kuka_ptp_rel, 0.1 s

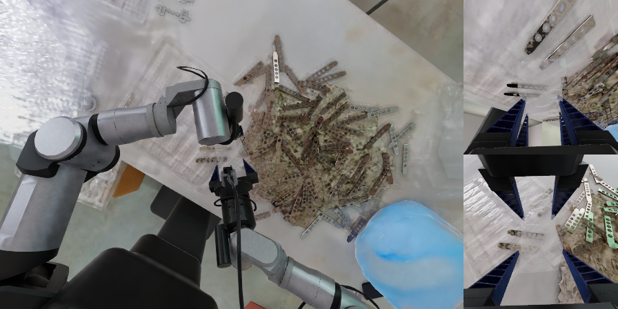R joints -75 -52 98 -131 -16 55 -12, 317 -13 74, 45 46 -77, 71 -70 0, 93. L joints -67 33 -54 -70 83 87 -2, 375 52 72, -19 -19 -96, 71 -70 0, 68. Camera 449 70 756, -15 -10 -98, 54 -84 0

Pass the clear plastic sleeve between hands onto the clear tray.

R: PTP_REL {A1 0.01, A2 0.02, A3 -0.02, A4 -0.03, A5 0.01, A6 0.10, A7 0.03}
R: GRIP(103.4)
L: PTP_REL {A1 0.04, A2 0.09, A3 0.03, A4 0.02, A5 0.01, A6 -0.04, A7 0.12}
L: GRIP(26.6)
